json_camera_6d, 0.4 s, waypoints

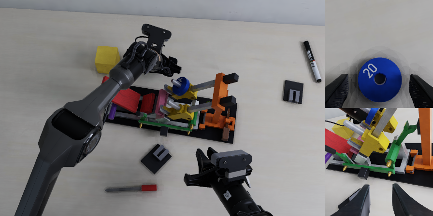R 102 110 847, -35 -56 75, 92 -6 38, 24. L -12 -137 1071, 18 -7 98, 93 33 -15, 69. Camera 951, 0 -41 -91
{"right": {"position": [0.102, 0.110, 0.847], "rotation": [0.165, -0.829, -0.535, 0.922, -0.063, 0.382], "gripper": 0.024}, "left": {"position": [-0.012, -0.137, 1.071], "rotation": [0.313, -0.942, -0.124, 0.933, 0.329, -0.147], "gripper": 0.069}}

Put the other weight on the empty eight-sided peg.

{"right": {"position": [0.102, 0.110, 0.847], "rotation": [0.165, -0.829, -0.535, 0.922, -0.063, 0.382], "gripper": 0.025}, "left": {"position": [-0.008, -0.141, 1.083], "rotation": [0.311, -0.941, -0.133, 0.932, 0.329, -0.149], "gripper": 0.070}}
